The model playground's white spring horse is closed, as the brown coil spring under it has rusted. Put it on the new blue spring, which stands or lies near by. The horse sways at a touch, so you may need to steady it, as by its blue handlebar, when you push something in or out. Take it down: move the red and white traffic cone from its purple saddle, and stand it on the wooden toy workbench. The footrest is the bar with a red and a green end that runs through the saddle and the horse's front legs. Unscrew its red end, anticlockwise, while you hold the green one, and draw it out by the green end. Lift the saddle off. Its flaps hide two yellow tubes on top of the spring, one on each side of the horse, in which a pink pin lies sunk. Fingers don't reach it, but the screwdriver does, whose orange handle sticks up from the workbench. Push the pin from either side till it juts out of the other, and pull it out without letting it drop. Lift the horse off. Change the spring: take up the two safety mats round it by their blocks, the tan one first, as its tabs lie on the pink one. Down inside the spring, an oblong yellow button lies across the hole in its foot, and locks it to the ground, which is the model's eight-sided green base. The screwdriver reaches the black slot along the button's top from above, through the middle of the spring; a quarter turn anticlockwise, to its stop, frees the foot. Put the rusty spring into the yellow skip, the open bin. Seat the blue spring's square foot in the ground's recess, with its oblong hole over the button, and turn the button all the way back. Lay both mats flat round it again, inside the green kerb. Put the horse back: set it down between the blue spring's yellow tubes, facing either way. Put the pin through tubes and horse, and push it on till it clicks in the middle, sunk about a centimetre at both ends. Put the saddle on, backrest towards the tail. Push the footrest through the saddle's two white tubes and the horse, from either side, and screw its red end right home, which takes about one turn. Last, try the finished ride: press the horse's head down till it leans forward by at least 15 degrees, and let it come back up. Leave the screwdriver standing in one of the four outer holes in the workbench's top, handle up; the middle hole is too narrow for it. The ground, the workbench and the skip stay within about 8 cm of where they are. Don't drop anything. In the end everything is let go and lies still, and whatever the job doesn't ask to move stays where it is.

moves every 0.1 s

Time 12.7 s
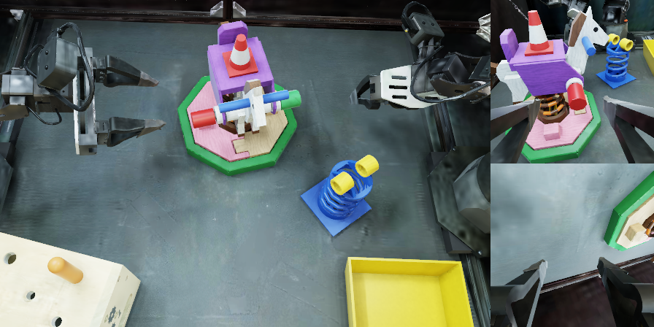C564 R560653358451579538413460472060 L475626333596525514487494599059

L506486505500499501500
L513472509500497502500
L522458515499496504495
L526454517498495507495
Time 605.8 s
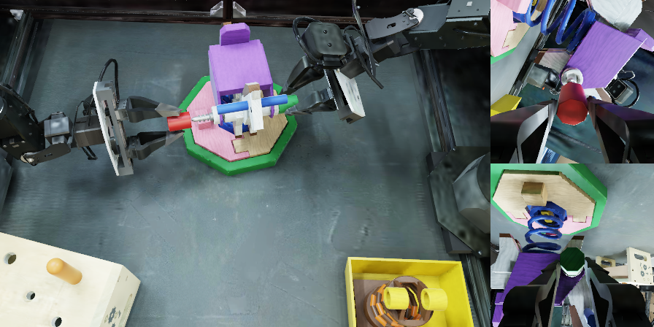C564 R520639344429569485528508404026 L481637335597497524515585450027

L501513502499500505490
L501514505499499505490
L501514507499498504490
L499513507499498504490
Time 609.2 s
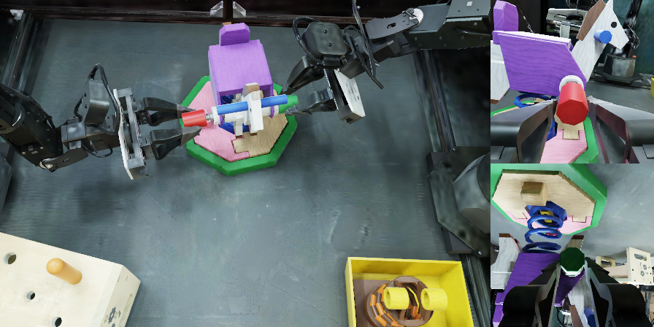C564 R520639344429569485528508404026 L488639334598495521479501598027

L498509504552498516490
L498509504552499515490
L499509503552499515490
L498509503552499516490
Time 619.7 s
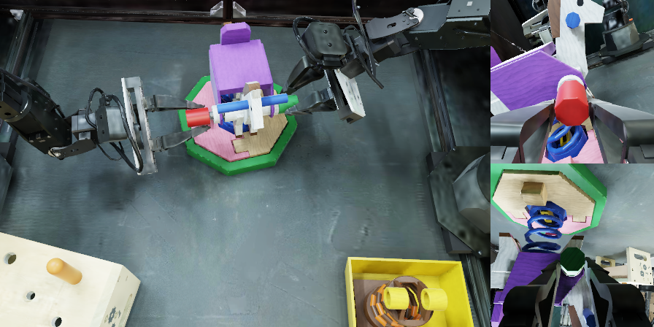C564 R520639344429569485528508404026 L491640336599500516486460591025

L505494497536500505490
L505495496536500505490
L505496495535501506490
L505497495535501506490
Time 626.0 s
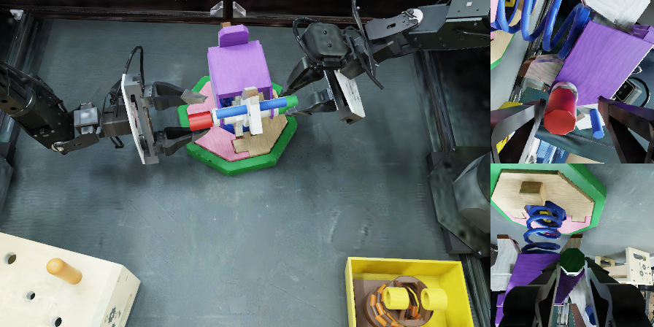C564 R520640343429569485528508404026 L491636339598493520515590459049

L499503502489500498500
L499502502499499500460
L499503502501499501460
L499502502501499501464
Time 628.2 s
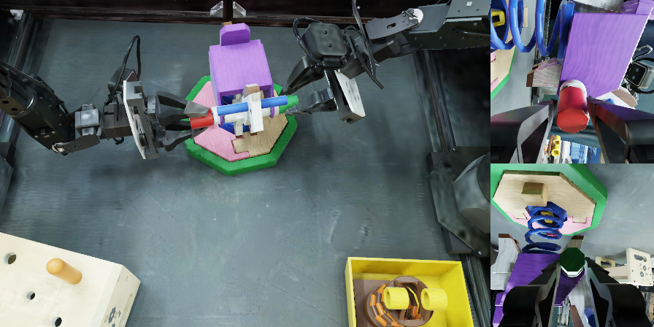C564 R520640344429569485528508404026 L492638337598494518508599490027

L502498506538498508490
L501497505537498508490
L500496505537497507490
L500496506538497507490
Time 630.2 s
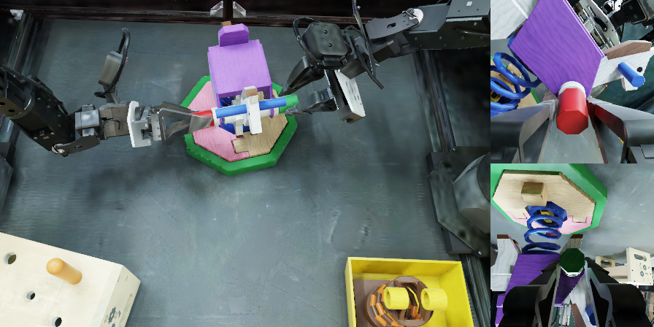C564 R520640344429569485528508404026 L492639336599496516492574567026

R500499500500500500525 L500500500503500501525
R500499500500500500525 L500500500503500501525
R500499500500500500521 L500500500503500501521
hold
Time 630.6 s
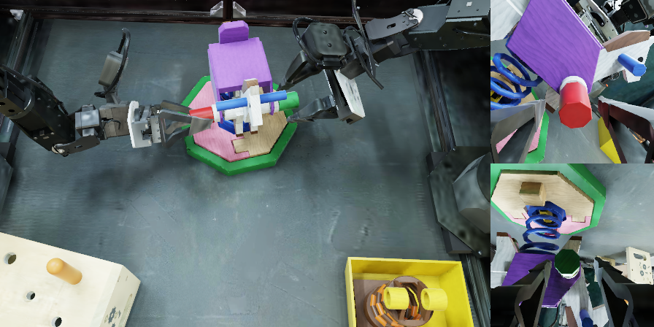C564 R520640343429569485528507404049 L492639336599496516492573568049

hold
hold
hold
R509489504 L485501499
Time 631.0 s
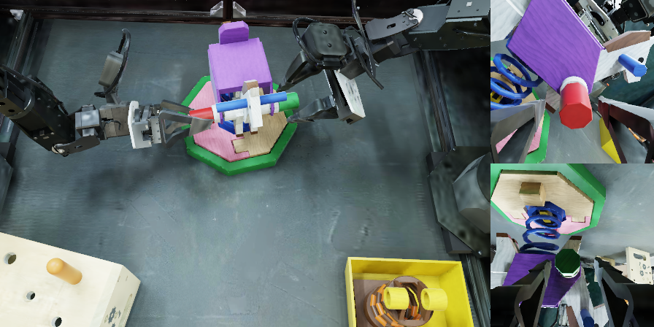C564 R520639343430569484528507404050 L492639336599496516491572569049

R516478506 L470503497501499502500
R515479507 L472504498
R513473507 L474500497502499505500
R512465504 L473496497505499507500
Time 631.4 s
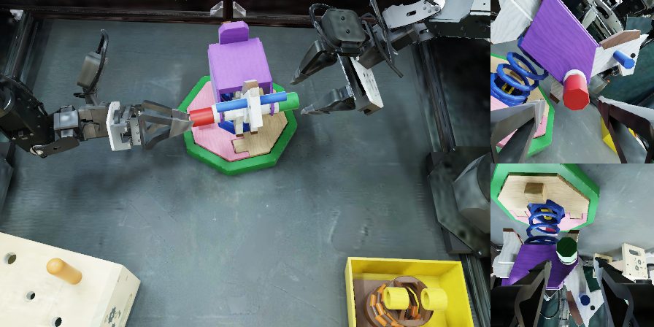C564 R525633343430570483529505404050 L484638335599499517489570570049

R504457500502500501489 L475494498507499511500
R497455499503501500489 L480495500508500513500
R493458496503500500493 L485497501507500513500
R487459491504499500484 L487497501507500513500
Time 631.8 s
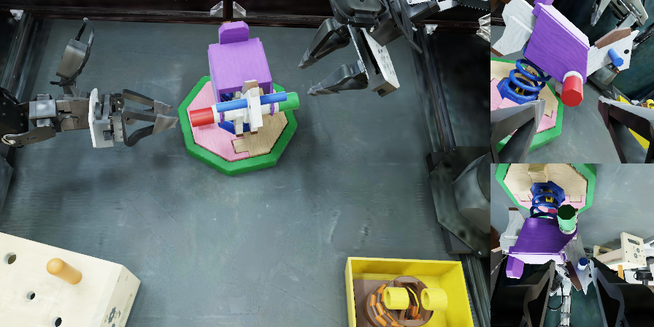C564 R525620342431571485527505404036 L478635335598509518480561577049

R483459490504499500484 L489497500508500513500
R481460489503499500491 L490497501507500512500
R477464487503499500482 L489498500507501513500
R473467485504499499483 L489498501507501513500
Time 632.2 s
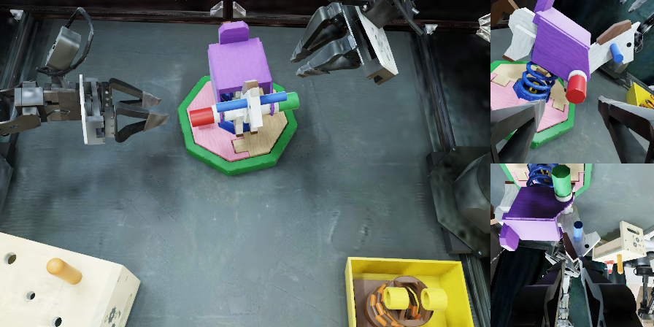C564 R519608337432572486527506404010 L474633336596521519473549583049

R471472484504499499491 L490496501507501513500
R468486482504499499496 L490494502507502514500
R466498481503500498500 L490492502508503516500
R474503487503500499500 L493493502506502512500
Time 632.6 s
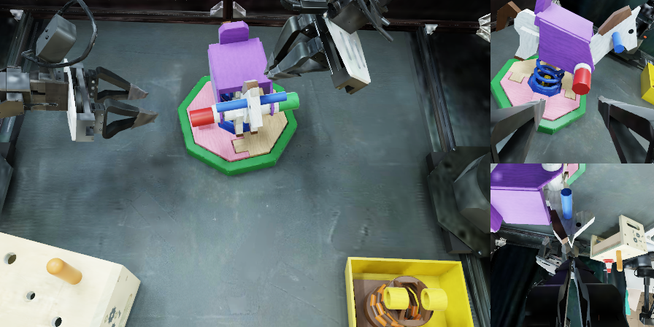C564 R509605330436575487528507404000 L470630336592534520468536588049

R480508491 L492493503506502513500
R484513495502500501500 L491492504506503515500
R488511498 L494493503505502512500
R494507499 L493493504505502513500
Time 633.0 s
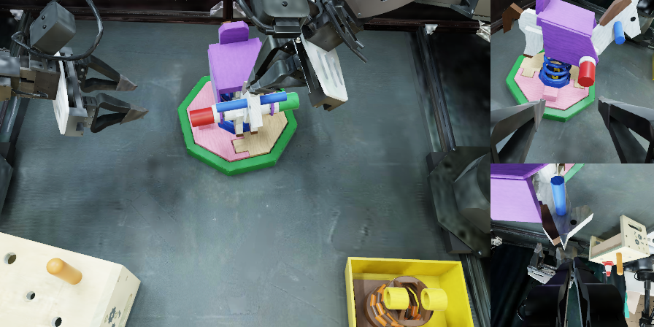C564 R504608328435575488528509404000 L467628336586546520466524591049

R497502501 L492492504505503516500
R498502501 L491490505505504518500
L492491504504504518500
L494493504502503514500
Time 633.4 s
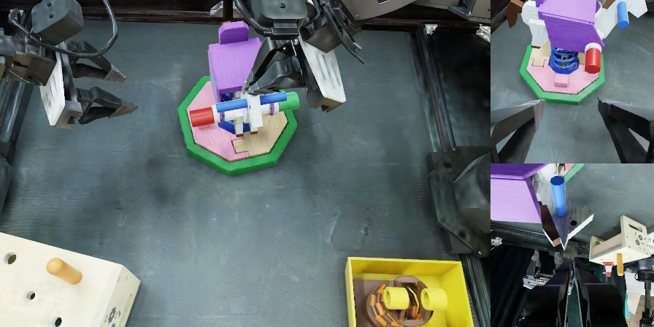C564 R504609328435575488528509404000 L464626337578560519467512594049

L496493503501503512500
L496494503501502511500
L496495503501502511500
L499496504501502508500
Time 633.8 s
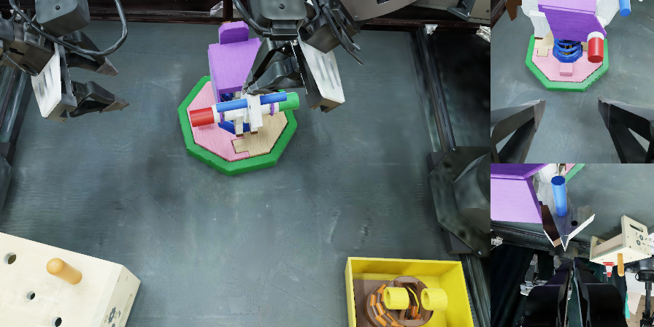C564 R503609328435575489528509404000 L461624337569570518470505595049

L499497503500502508500
L499496504500502510500
L500498503500501507500
L501499503500500504500
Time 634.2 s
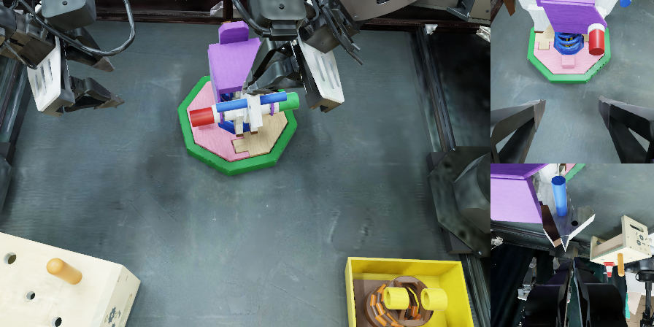C564 R503609328435575489528509404000 L459623338563575517473502596049

L503499503
L503500503
L503501502
L504500502
L504500502
L504500502
L504500502
L504500502
L504500502
L504500502
L504500502
L504500502
L503501502
L504500502
L504500502
L504500502
L504500502
L504500502
L504500502
L504500502
L504500502
L504500502
L504500502
R502505507499500500500 L503501502
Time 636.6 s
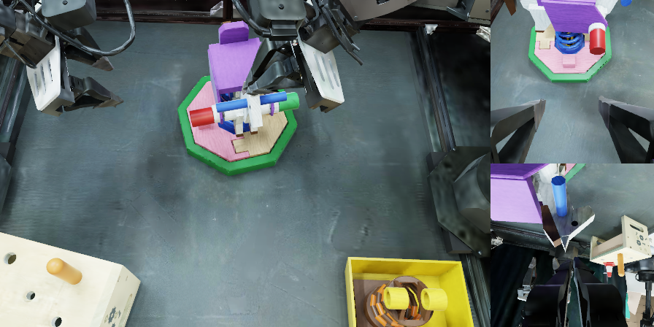C564 R503609328435575489528509404000 L459623338563576517473501596049

R504511514497501500500 L504500502
R506512513497501501500 L503501502
R507512508497502501500 L504500502
R506511495 L504500502
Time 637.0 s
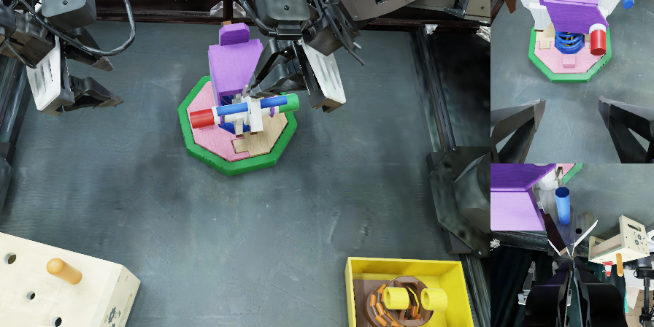C564 R505612329434574485528505404000 L459623338563576517473501596049

R506511490500500500500 L503501502
R506512488 L504500502
R507513489 L504500502
R506512491 L504500502
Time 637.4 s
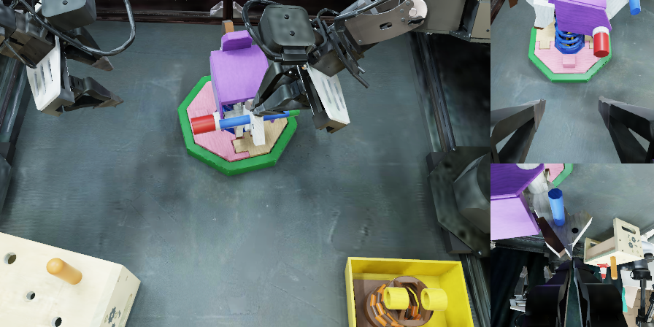C564 R506616324434573484528505404000 L459623338563576517473501596049

R506511492 L504500502
R505508495 L504500502
R504507496 L504500502
R504506496 L504500502
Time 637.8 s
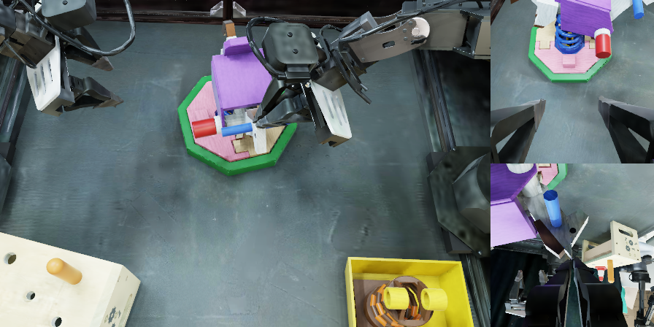C564 R507619321434574485528506404000 L459623338563576517473501596049

R504507496 L504500502
R504507496 L503500501
R503505498 L501501501
R502504500
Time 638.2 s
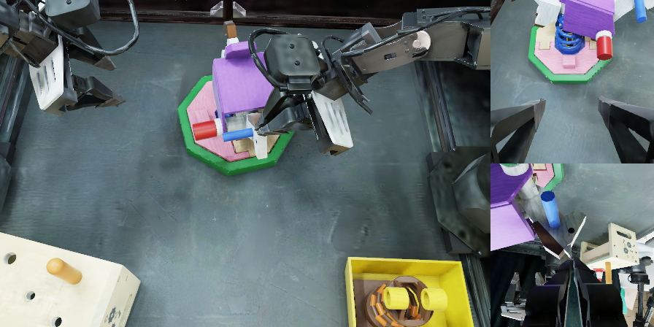C564 R508620319434574485528506404000 L460623338562576517473501596049

R501503501
R501502502
R501502501
R502502502
R502502502
R502502502
R502502502
R501502502
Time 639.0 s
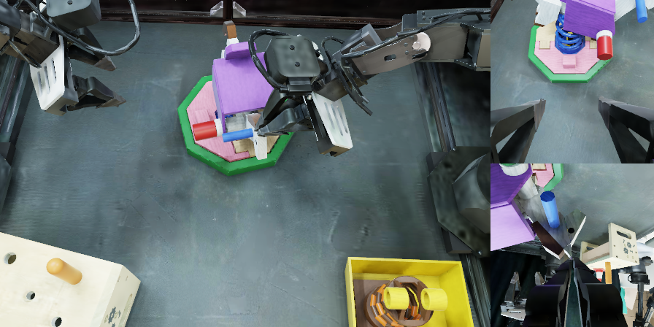C564 R508621319434573485528506404000 L460623338562576517472501596049

R501502502
R501502502
R502502502
R501502502
R501502502
R501502502
R501502502
R501502502
R501502502
R501502502
R501502502
R501502501
R501502502
R501502502
R501502502
R501502501
R501502501
R501502502
R497492508
R493483515501500501500
R491479519
R492481520
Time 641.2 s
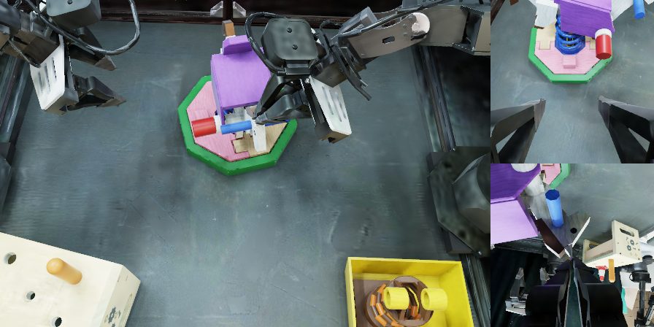C564 R507617323434574485528506404000 L460623338562576517472501596049

R493484518
R493485518
R493485520
R493486521
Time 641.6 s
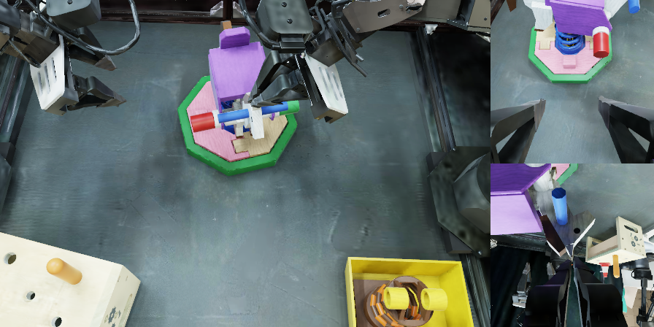C564 R505613327434573485529506404000 L460623338562576517472501596049

R497482520
R500478518501501502500
R505470513
R509462507
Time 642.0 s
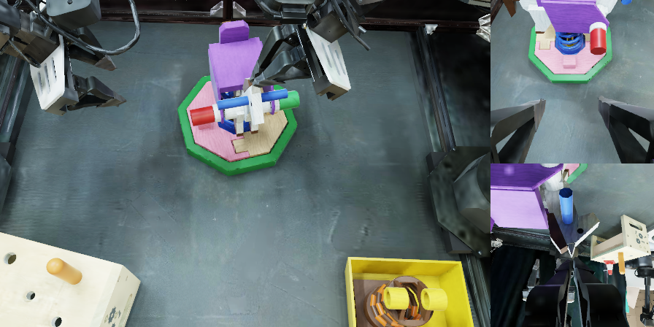C564 R506610332434574485528506404000 L460623338562576517472501596049

R513454505502500503515
R515451504502501503515
R521449505501501503540
R526447505501501502532
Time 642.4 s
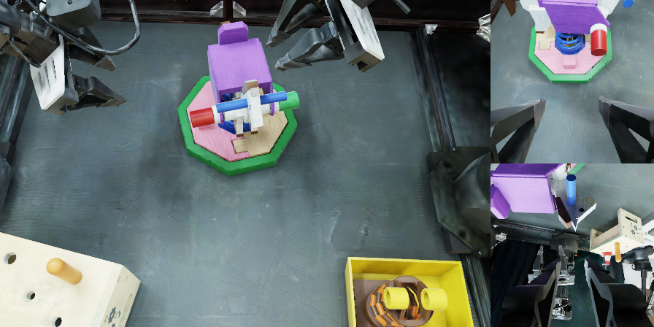C564 R512595333434574485528506404034 L460623338562576517472501596049

R529471506500506501519
R530497506499511500500
R528515504499513500500
R526524505499513499500
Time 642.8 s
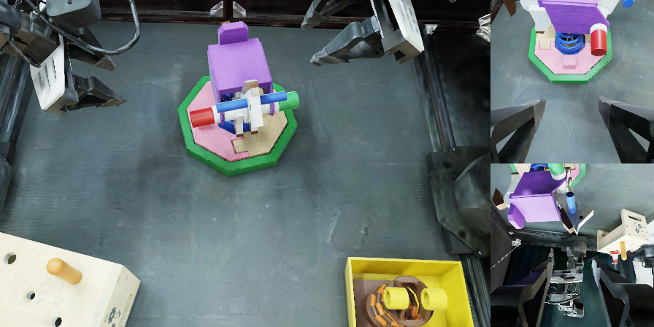C564 R522595335434574493516504401045 L460623338562576517472501596049

R524529504498513499500
R524532503498513498500
R516521502499509499500
R515522501499509499500
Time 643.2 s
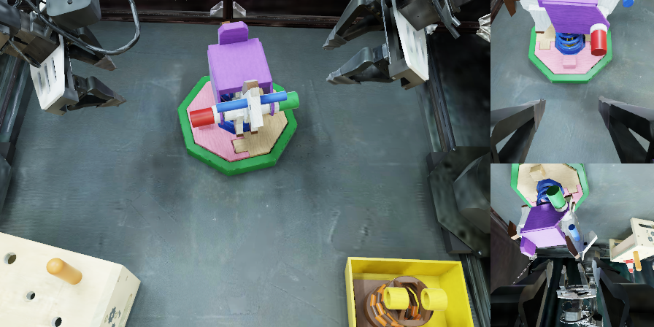C564 R530604336435576500501501400045 L460623338562576517472501596049

R518526501499510499500
R522531501499512498500
R515521501499508499500
R514519502500507499500
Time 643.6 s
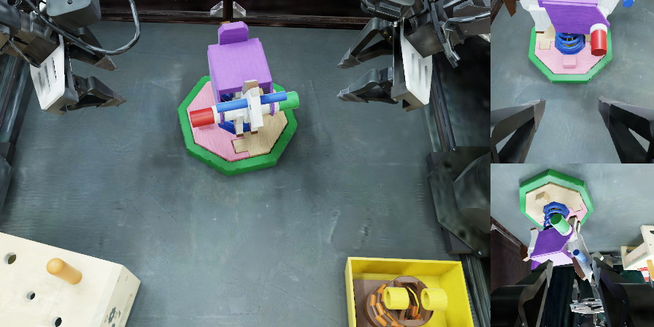C564 R536614337437577507488499401045 L460623338562576517472501596049

R514519503499508499500
R514519502500508499500
R511516501500507500500
R507511500500504500500
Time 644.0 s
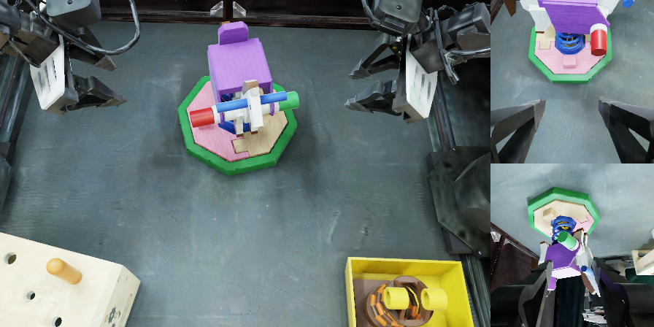C564 R541620337439578512478498402045 L460623338562576517472501596049

R506508501500503500500
R505507501500503499500
R505507502500503499500
R504506501501502500500
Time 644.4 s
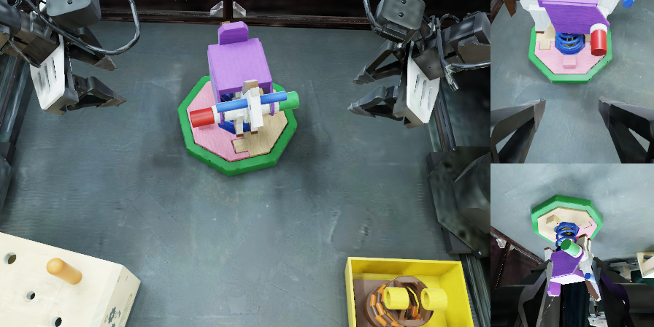C564 R544623338440579514474498403045 L460623338562576517472501596049

R504506501500503500500
R504506501
R503505500500502500500
R501503501
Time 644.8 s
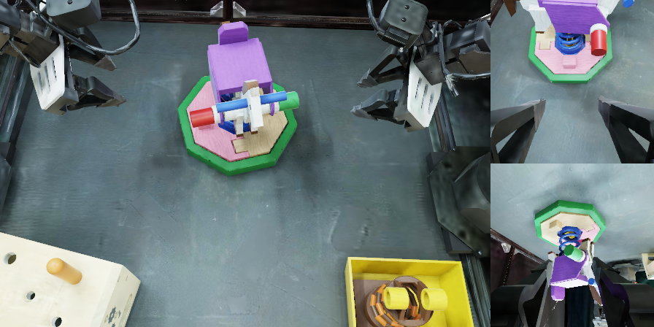C564 R545625338441579516471497404045 L460623338562576517472501596049

hold
hold
hold
hold
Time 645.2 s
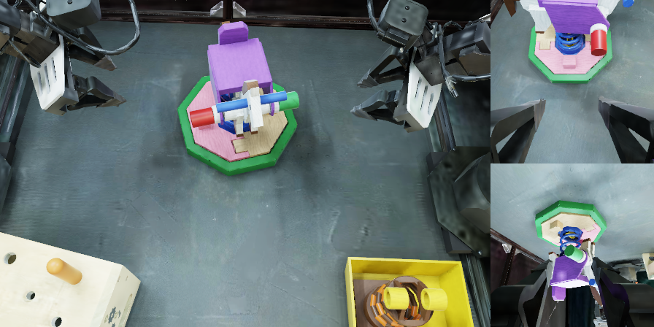C564 R545625338441579516470497405045 L460623338562576517472501596049

hold
hold
hold
hold
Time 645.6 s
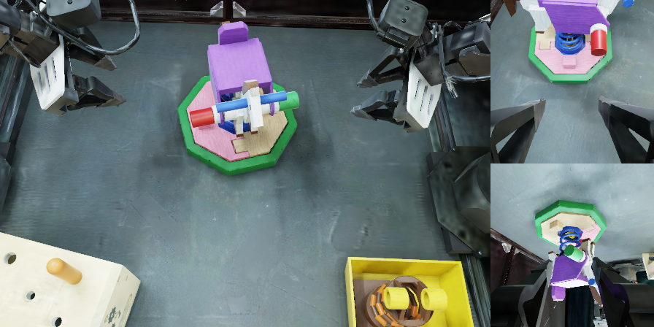C564 R545625338441579516471498404045 L460623338562576517472501596049

hold
hold
hold
hold
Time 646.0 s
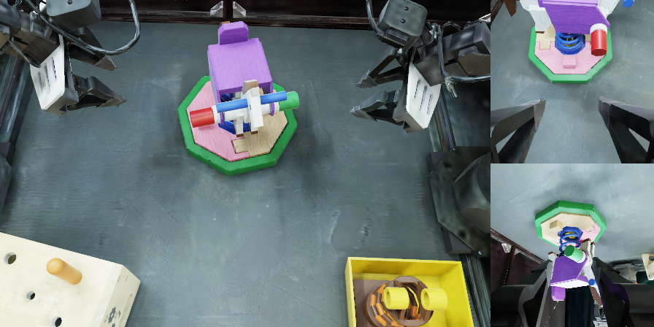C564 R545625338441579516471498404045 L460623338562576517472501596049

done
